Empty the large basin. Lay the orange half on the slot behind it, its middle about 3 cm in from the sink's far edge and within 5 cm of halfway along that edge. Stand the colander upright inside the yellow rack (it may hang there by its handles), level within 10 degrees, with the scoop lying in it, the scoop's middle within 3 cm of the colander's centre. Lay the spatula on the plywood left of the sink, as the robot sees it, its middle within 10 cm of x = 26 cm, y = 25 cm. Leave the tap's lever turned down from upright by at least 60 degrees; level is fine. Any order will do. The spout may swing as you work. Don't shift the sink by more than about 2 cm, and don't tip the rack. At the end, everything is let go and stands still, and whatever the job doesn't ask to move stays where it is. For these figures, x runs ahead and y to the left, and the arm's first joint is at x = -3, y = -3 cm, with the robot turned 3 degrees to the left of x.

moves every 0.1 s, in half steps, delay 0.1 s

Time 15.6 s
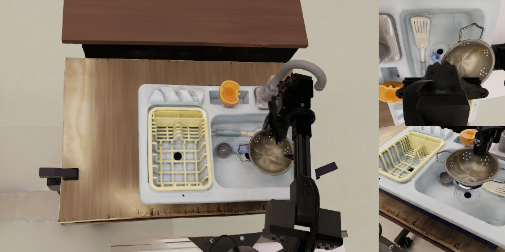C567 R574695324500598480495520598008

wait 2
R474500499
R448500498
R409500495
R379504492
R365506492
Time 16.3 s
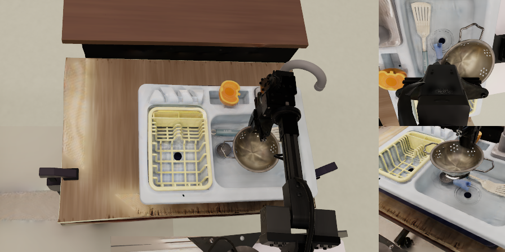C567 R560694325502598483498517598008

R361508489
R370512491
R378516494497496501492
R417546494
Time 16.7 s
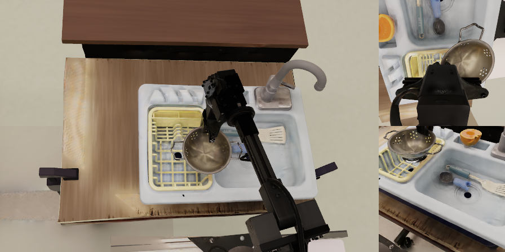C567 R535694323501598482497518598008

R450572492
R479572495
R495566494
R498544496
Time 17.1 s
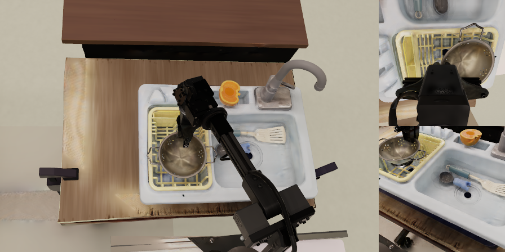C567 R529704322502598482496518598008

R499530494
R499518497496500502516
R498516496496500502516
R498514496497500501513
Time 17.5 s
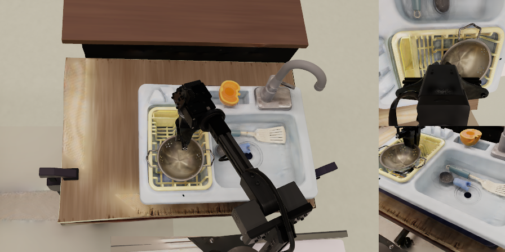C567 R529706322502598481496519598021

R498514499
R499514497
R499514497
R498510499
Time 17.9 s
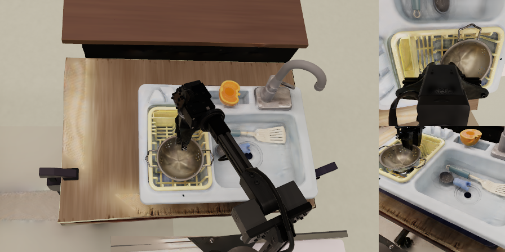C567 R529707322502598481496519598023

R501506498
hold
hold
hold
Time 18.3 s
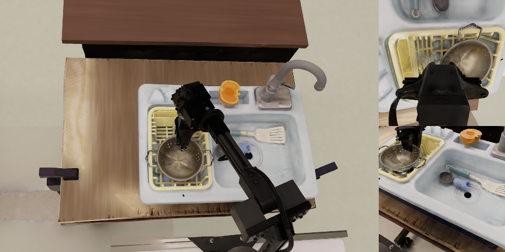C567 R529708322501598480496520598023

hold
R501474506504500501500
R502448508506498502500
R517444507509498501500
R533444506512498501500
R577466502514498500505
R616486500514498500505
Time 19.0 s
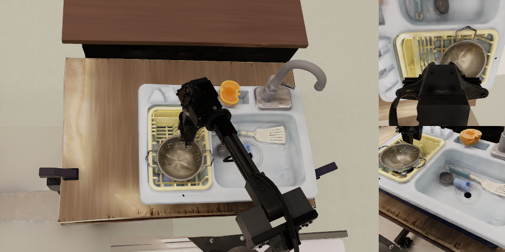C567 R533700322499599485493515599025

R643498497516500499507
R648504497518502498505
R619532497514502497500
R591562495509502497500
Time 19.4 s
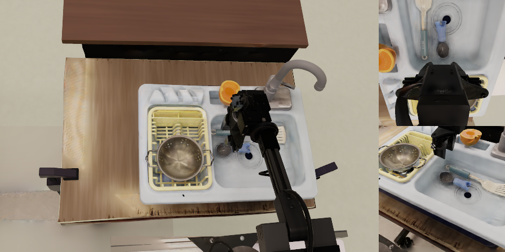C567 R559703323498600496494504600031

R551570494
R521566495
R507540497
R505514496
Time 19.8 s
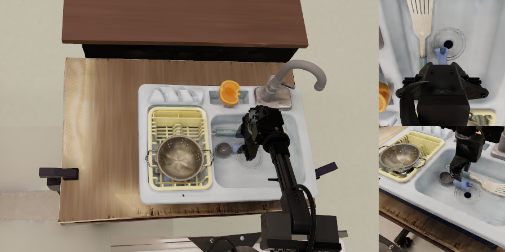C567 R565715322498600498494502600031

R504498501
R504498501
R504498501
R504498501
hold
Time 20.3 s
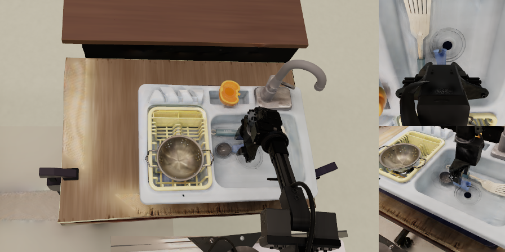C567 R565715322499600498494502600031

hold
hold
hold
hold
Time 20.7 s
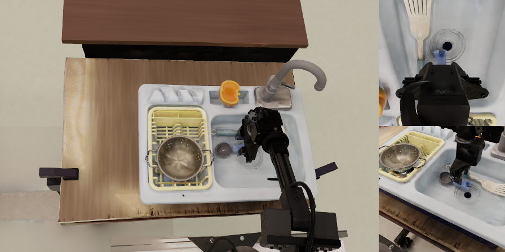C567 R565715322499600498493502600031

hold
R500514500
R501526498
R501534496
R499534494
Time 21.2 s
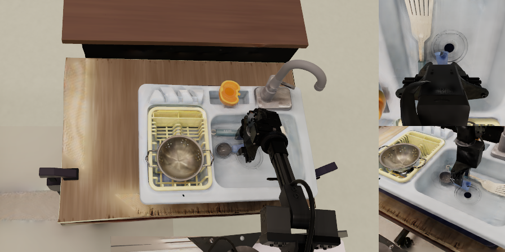C567 R565718323499600499493501600031

R499526497
R498518496
R498510496499502502468
R498506496499502502468
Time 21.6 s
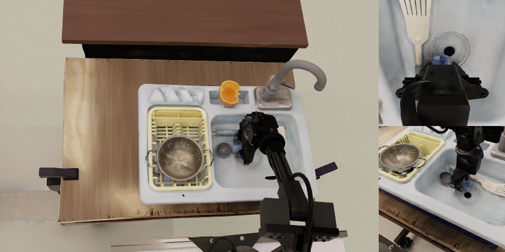C567 R566722323500600499493501600021

R497504498499500502479
R498504496499502502479
R498504499499502502479
R499474497
R500442500
R499402502
R498366511506500499490
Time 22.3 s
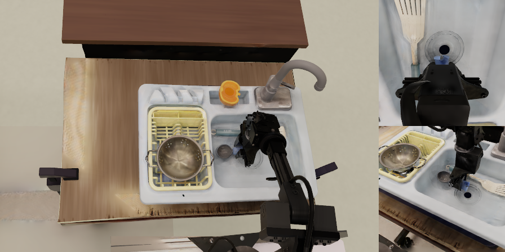C567 R565715321499600494493506600021

R482386505508502498490
R468420497508502498490
R475458495
R487476501
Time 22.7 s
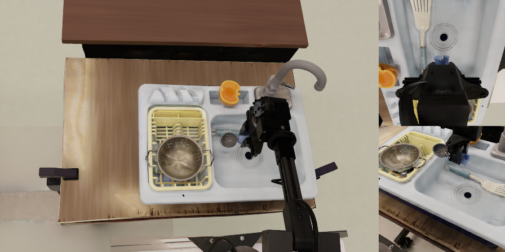C567 R562699321499600498492502600021

R497488501
R497488501
R497488501
R497488501
R499490502
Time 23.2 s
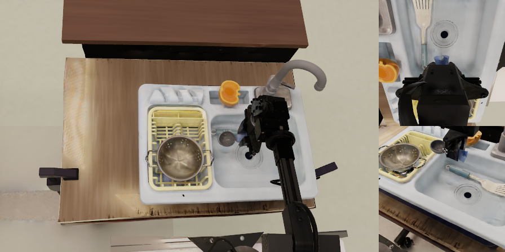C567 R562699321499600498493502600021

R500494500
hold
hold
hold
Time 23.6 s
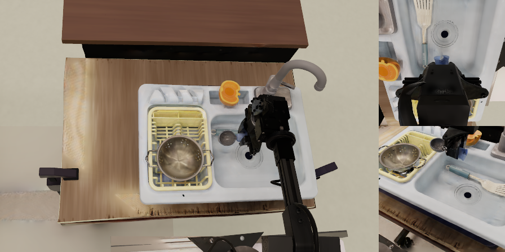C567 R562698321499600498493502600021

hold
R478500492500500493490
R459502486500500486490
R421504474500496478490
R400506465500496471490
R392512459497492469490
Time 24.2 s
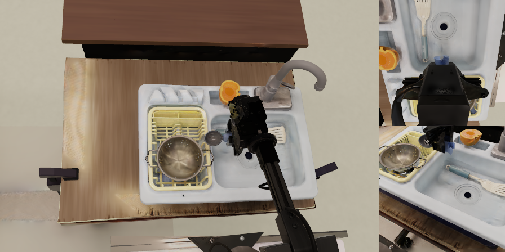C567 R549697318514599501497500600021

R396514460497492469490
R427536472498492479490
R454560483496492488490
R484562491496498495490
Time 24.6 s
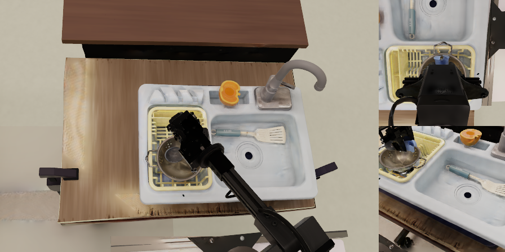C567 R534701312529596501494501600021

R498558496
R502540497
R502528497
R504518498498500499514
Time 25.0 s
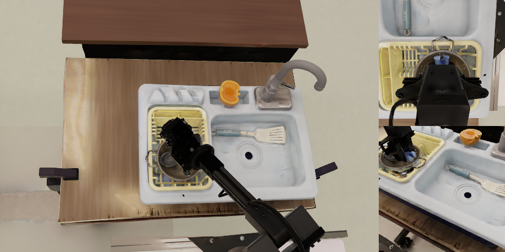C567 R534707312530596500494501600021

R502514497497500498512
R501512498498500499510
R501512498
R501510498
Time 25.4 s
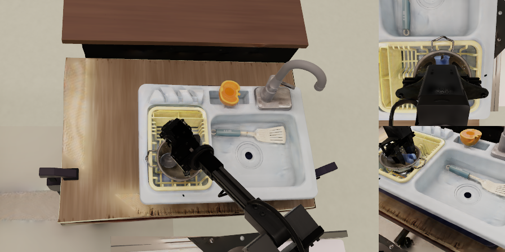C567 R534708312530595500495502600032

R502512497
R501510498
R501506498
hold
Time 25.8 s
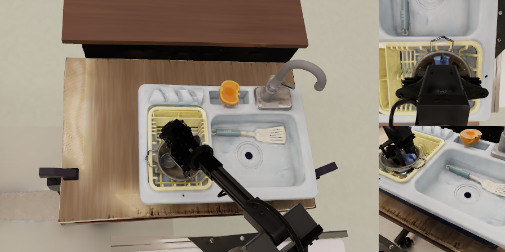C567 R534709311530595500494502600032

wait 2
R496474499507498505500
R491450503513498509500
R510438507523498513500
R531436512527498517500
R571454524531498522500
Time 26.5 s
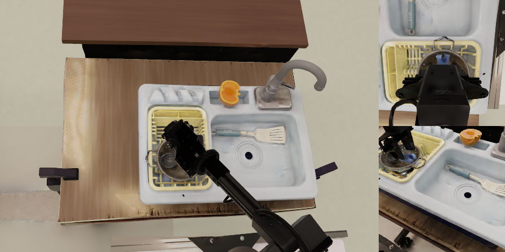C567 R535700312523597511493490599032

R604480536535498524500
R628492537537504523493
R630492537538504526493
R621512535535506524492
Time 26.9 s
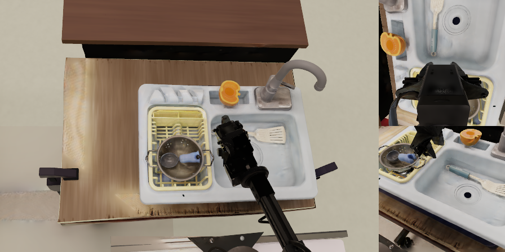C567 R556699321506593536491464593026

R611530536533510523500
R573562524517508514500
R544588513502510504500
R510578507494504501500
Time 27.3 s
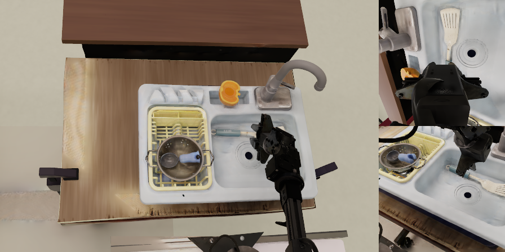C567 R571708328499585552498448585022

R497552508
R496522509
R496508502
hold
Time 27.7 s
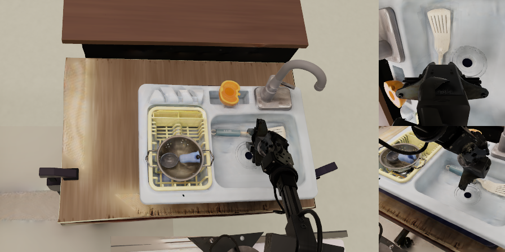C567 R572715329500587550499450587022

hold
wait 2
R498510513
R496520527
R498528528
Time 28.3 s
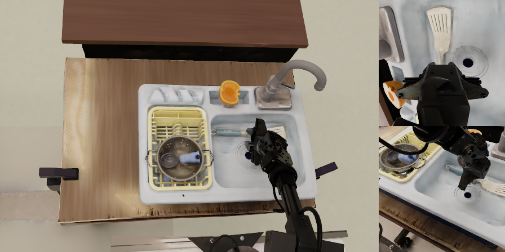C567 R571718330499587549500451587022

R498526528
R500520522
R499514516
R499508509499498502478
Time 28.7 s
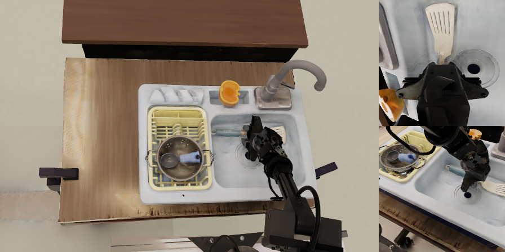C567 R571721334499586551500449586022

R498506503499498502478
R499504502499500502490
R499502502499500502492
R499502502499500502492
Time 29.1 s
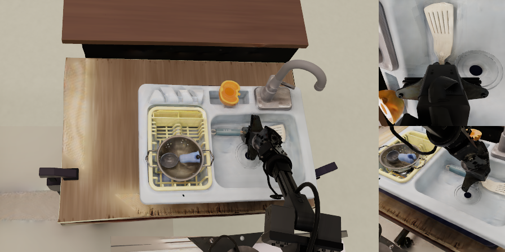C567 R571722334499586550499450586009

R499502502499500502492
R502484497
R503462492
R502426494
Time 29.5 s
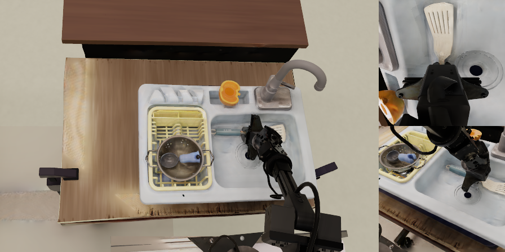C567 R570721333498588548499452588009

R501398498
R497382505509498497492
R492386502507500497492
R482414497507500497492
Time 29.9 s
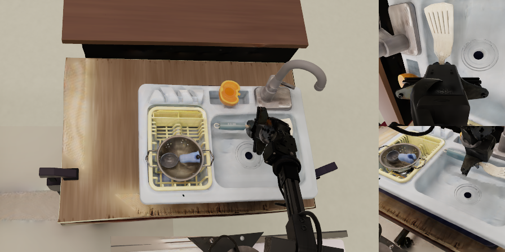C567 R570703332497588547500453588009

R476440496508500496492
R481470492
R492478497
R501486498
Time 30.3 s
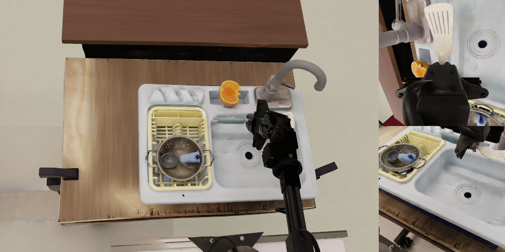C567 R566698332498587549500451587009

R501488498
R503488499
R501488498
R501490498
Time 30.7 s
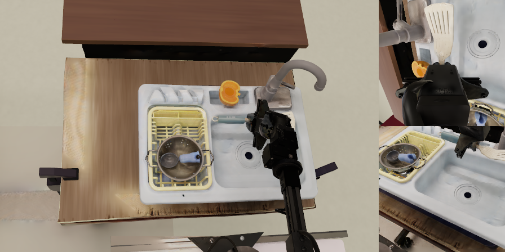C567 R566697332498587550499450587009

R501494498
hold
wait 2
R472500498500486500492
R443500497500470500492
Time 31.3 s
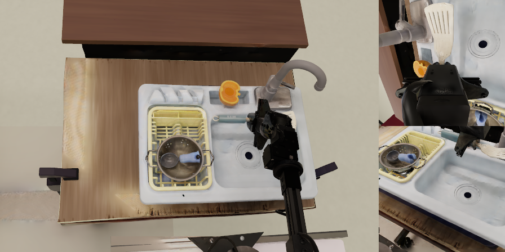C567 R565696332498587550498450587009

R401502495500450500492
R374502493499440502492
R356504490498432503492
R355506492499430502492
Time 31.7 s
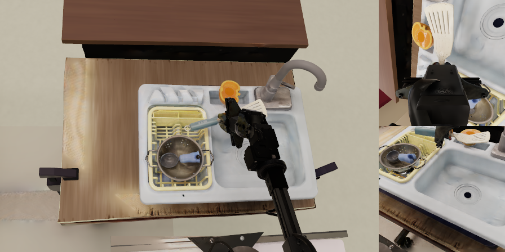C567 R543694331479586547464448578009

R356510490497430501492
R356510490496432499492
R356512490496432499492
R354512489497430501492
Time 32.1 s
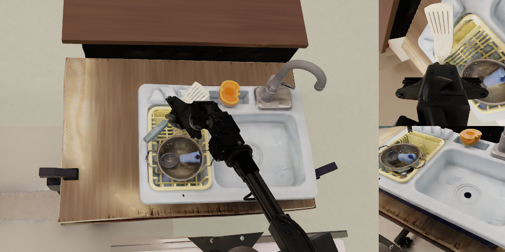C567 R515694329460586533431449552009

R357516489496432499492
R357516489496432499492
R382540491496442499492
R408566492496454499492
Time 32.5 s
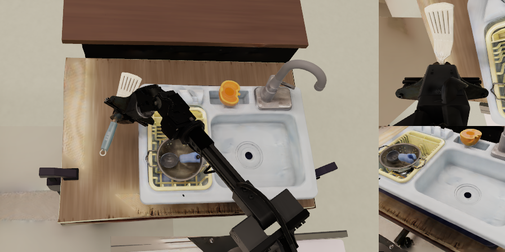C567 R489695327450586512415449515009

R450608492494476498492
R477634494494492501492
R497628498
R506614495495502497492
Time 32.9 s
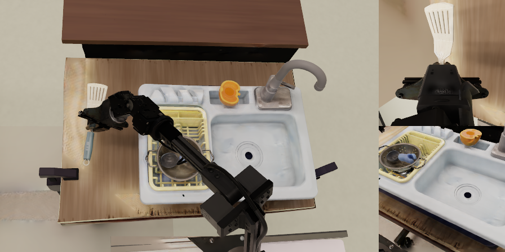C567 R482715327449586504414448505009

R505582496
R505566496
R511532498497502498514
R514502500497502498514
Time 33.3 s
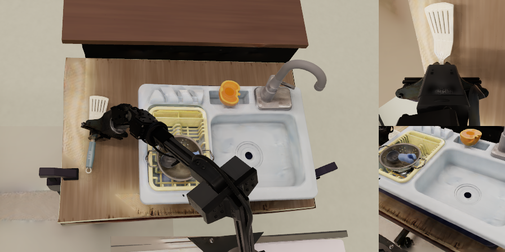C567 R482726327449586504414449506010

R512496501498502499513
R508504498
R507506497
R507506497
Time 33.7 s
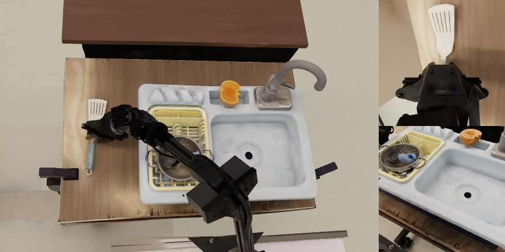C567 R482725326449586504414449506023

R506506499
R506506499
R504504501
R504502501
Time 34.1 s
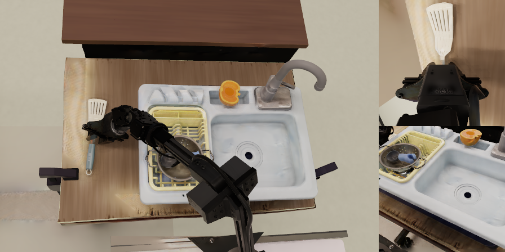C567 R482726326449586504414449506023

hold
hold
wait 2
R497480501500500490500
R496458499498500479500
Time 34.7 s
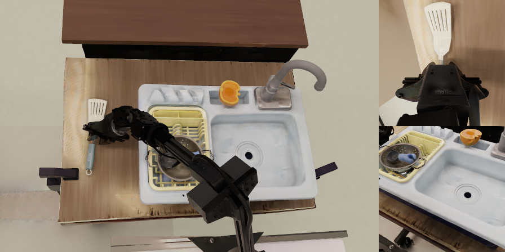C567 R484726326453588503412453508023

R488420492498498467512
R482390487500496458512
R478380480500494454521
R479384478500496454515
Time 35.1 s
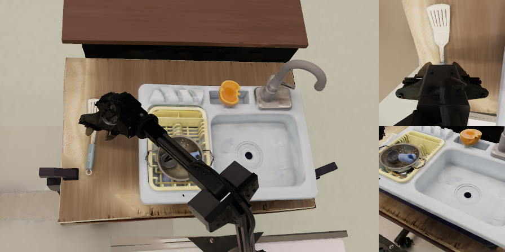C567 R485708324482598499402482509040

R483412483501496467515
R485442487501498477508
R490480493499500484500
R491498499
